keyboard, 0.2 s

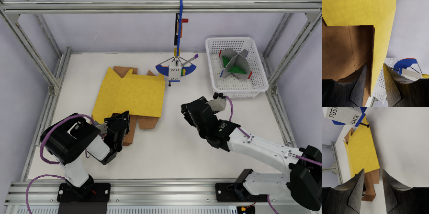R 97 777 459, -11 48 87, 61 72 -32, 31. L -164 900 495, -8 37 93, -3 -93 37, 29. Camera 954, -1 86 51, 100 1 0

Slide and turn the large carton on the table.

R> x1
